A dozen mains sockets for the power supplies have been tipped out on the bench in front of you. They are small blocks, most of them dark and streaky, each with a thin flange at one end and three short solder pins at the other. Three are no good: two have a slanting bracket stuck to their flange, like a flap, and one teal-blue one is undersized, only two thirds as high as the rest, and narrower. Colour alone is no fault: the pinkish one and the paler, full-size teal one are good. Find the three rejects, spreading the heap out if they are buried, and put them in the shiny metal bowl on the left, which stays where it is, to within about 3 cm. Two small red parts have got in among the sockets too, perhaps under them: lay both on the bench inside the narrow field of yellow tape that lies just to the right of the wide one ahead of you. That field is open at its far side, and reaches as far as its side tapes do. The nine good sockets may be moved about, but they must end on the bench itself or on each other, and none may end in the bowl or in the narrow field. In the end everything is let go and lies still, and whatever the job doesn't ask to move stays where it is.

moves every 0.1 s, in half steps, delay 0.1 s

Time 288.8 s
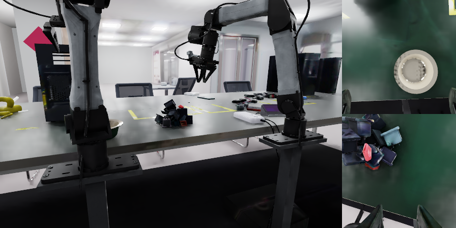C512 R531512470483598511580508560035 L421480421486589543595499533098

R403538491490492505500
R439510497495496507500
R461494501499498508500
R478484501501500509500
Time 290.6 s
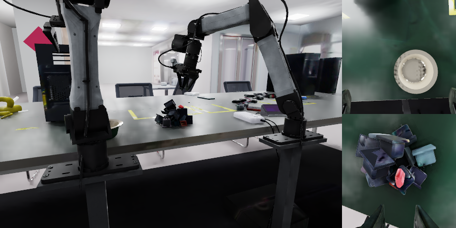C512 R514518470476597507577514563030 L421480421486589543595499533098

R499592491493500489500
R503590491491500488500
R505580491493500489500
R508568490495500492500
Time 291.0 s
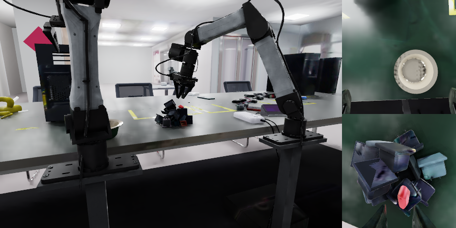C512 R511529471476597507576514563028 L421480421486589543595499533098

R508562490495502492500
R512548490495502492500
R515536488495502492500
R517528489495500492500
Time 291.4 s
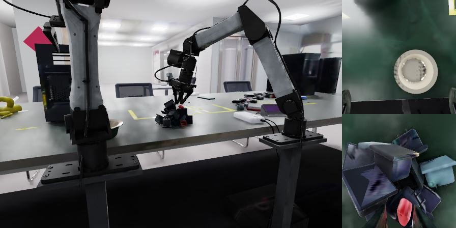C512 R509534470476597507577514563028 L421480421486589543595499533098

R516524491496500492500
R516524491496500492500
R516524491496500492500
R511518493496500492500
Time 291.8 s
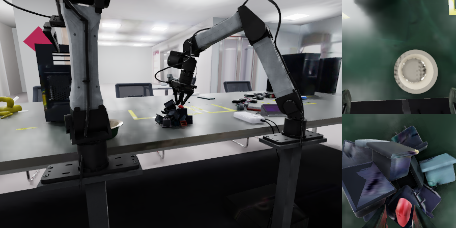C512 R511536470478597506577514562028 L421480421486589543595499533098

R508512496
R505508498
R505502498
R505500498
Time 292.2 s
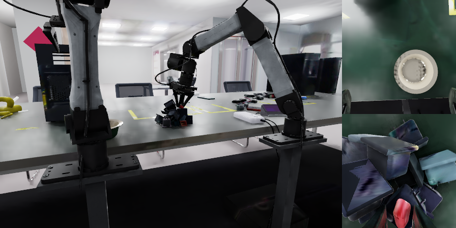C512 R511537469479598505577514562028 L421480421486589543595499533098

R503500499
hold
hold
hold
